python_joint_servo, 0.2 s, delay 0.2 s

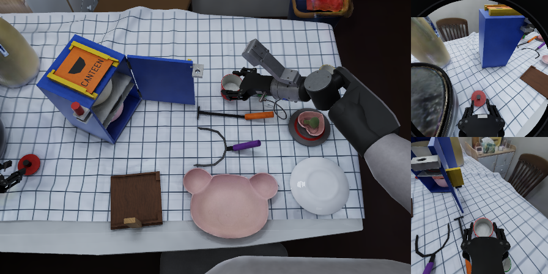R joints 46 23 -59 -55 31 14 33, 587 -7 66, 41 70 -58, 86 -50 1, 58. L joints 28 66 -10 -65 -40 -1 -53, 357 545 56, 61 -37 -70, -51 -86 1, 37. Camera 116 73 856, 37 -1 -93, -1 -100 0
right.servo_j([0.800, 0.396, -1.022, -0.959, 0.549, 0.247, 0.580])
right.gripper.move(0.058)
left.servo_j([0.488, 1.149, -0.175, -1.136, -0.704, -0.019, -0.922])
left.gripper.move(0.037)

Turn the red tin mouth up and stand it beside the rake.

right.servo_j([0.802, 0.392, -1.022, -0.957, 0.550, 0.249, 0.582])
right.gripper.move(0.052)
left.servo_j([0.478, 1.141, -0.165, -1.123, -0.696, -0.024, -0.910])
left.gripper.move(0.036)
